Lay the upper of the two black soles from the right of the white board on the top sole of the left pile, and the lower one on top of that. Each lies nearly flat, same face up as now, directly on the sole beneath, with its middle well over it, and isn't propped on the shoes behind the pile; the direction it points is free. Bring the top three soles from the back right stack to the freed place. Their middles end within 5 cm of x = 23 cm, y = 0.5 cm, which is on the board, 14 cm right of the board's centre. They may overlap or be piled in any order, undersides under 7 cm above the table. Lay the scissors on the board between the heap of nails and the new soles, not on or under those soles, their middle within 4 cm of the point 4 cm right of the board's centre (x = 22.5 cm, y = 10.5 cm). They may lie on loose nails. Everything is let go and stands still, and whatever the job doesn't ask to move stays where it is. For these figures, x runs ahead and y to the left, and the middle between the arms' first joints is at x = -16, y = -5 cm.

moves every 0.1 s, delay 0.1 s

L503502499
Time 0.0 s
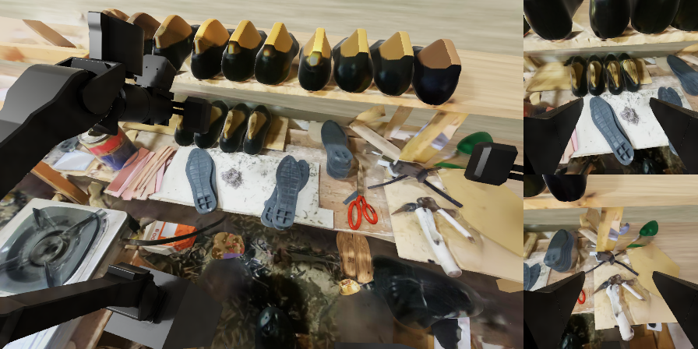C553 R610580317523569569596498471087 L457578355518566573596504472086

L506505498498500500500
L518515493494499501500
L529524489491499502500
L542536485488498503500
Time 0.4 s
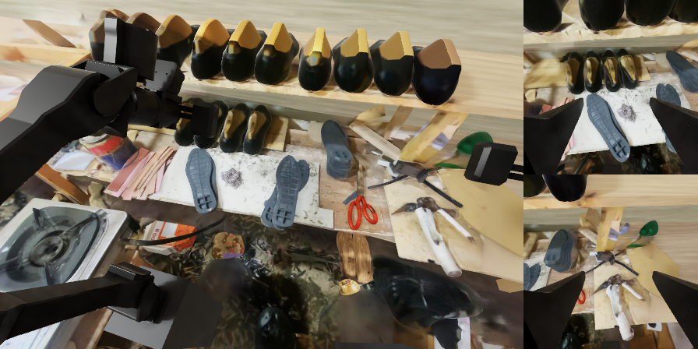C553 R610580317523569569596498471087 L462582353517570569596504472086

L549543482485498503500
L554546480484498503500
L553545481484497503500
L555544480484497502500
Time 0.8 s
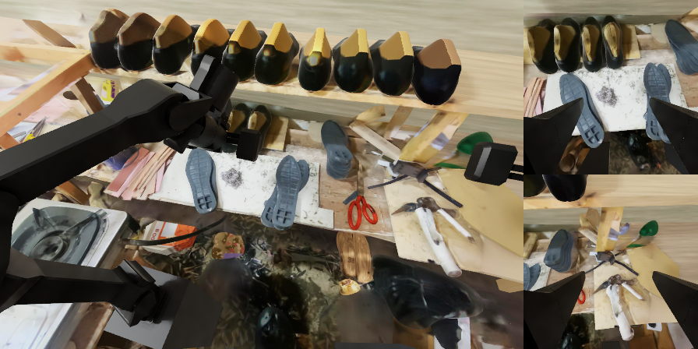C553 R610580317523569569596498471087 L484601345511585552597503474086

L554544480484498503500
L553544480484498502500
L553542480485498502500
L546537483487498502500
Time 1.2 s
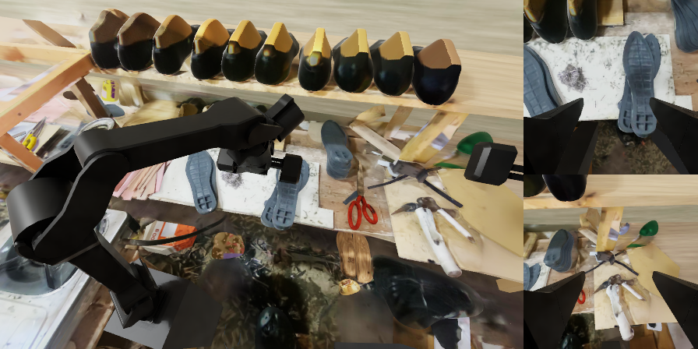C553 R610580317523569569596498471087 L502617339507594534597502477086

L539530485489498501500
L525519491493499500500
L515511494495499500500
L507505498
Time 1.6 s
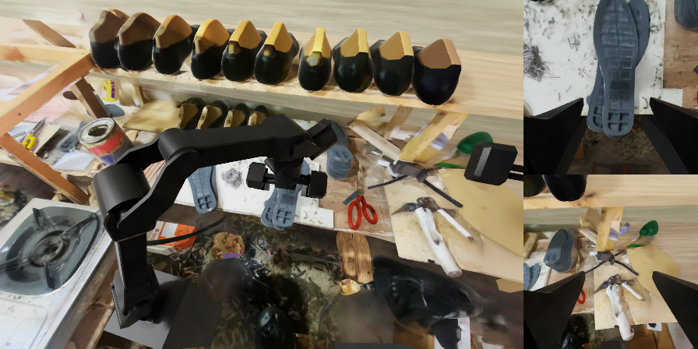C553 R610580317523569569596498471087 L516628334504598522598501479086

L503501500
hold
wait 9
L500503500500500500494
L500506499500500501494
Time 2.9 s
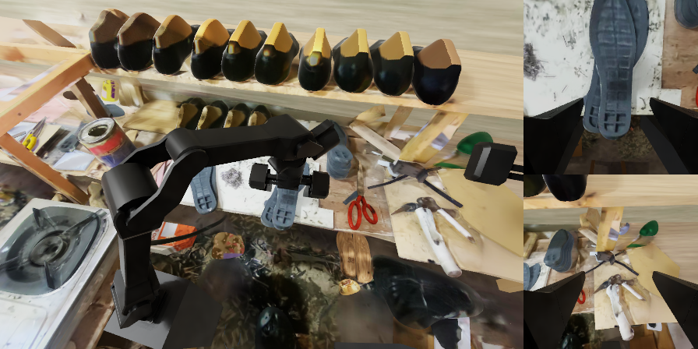C553 R610580317522569569596498471087 L517629334504598520598500479084

L500517498
L500525499
L499526500
L499522500
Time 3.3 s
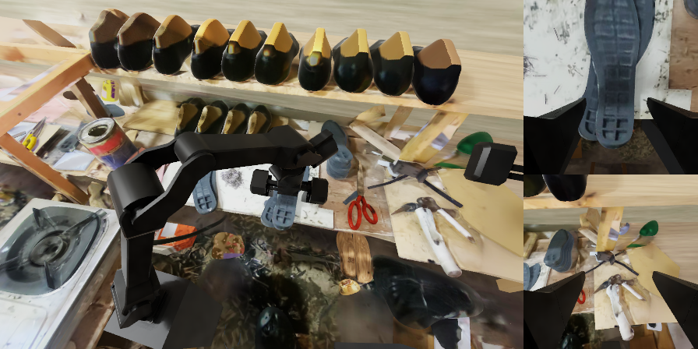C553 R610580317522569569596498471087 L517637333503598520598501479079

L500513500
L500507500
L499503500500500500464
L499502500500500500464
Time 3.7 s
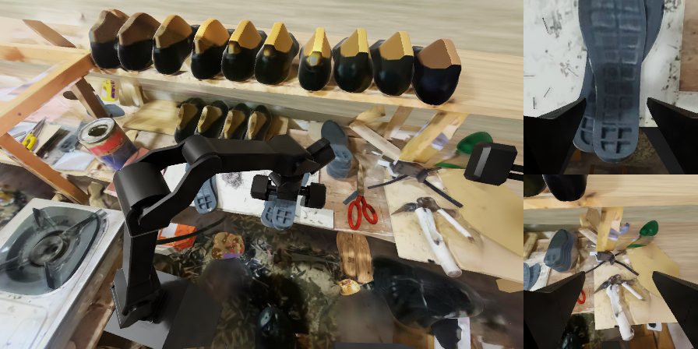C553 R610580317522569569596498471087 L517640333504598520598501479072

L499501500500500500478
L500500499500500500488
L500501499500500500488
L500501499500500501488
L500497500
L500493500
